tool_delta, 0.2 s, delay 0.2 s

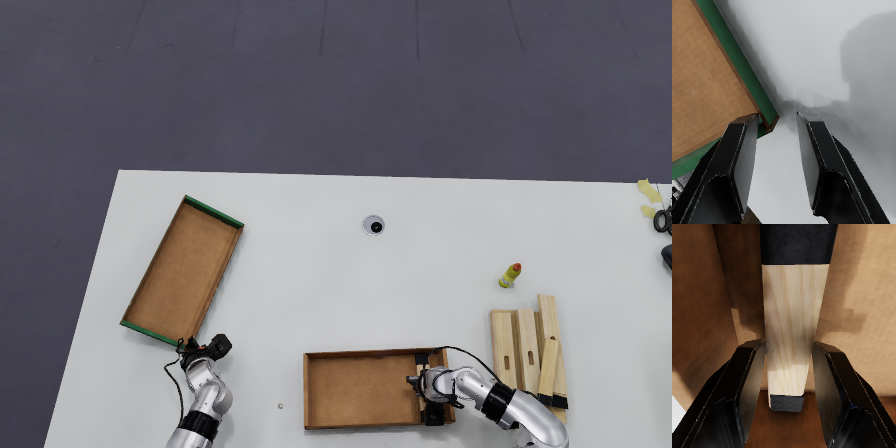R 169 1111 170, 0 99 12, -100 1 -2, 28. L -328 1107 248, -37 80 46, 48 59 -64, 24. Camera 1137, -2 89 45, 100 2 0

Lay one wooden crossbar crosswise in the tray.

R502499508500502500472 L509542472497502500499
